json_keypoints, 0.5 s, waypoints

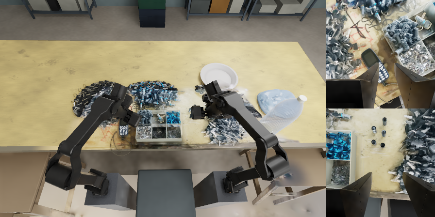R 303 -201 163, 30 8 -95, 6 -100 -6, 45. L 309 197 164, 38 -13 -92, -48 -87 -8, 22. Camera -121 38 908, 53 -3 -85, -2 -100 2
{"right": {"points": [267.7, -210.3, 277.6, 301.1, -168.8, 165.3, 305.1, -233.7, 161.4]}, "left": {"points": [263.2, 212.3, 274.2, 298.6, 178.4, 162.6, 318.8, 215.3, 165.8]}}

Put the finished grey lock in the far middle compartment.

{"right": {"points": [254.0, -242.6, 287.8, 291.1, -198.5, 177.1, 291.9, -267.2, 171.4]}, "left": {"points": [263.2, 212.3, 274.1, 298.5, 178.3, 162.5, 319.0, 215.6, 165.8]}}
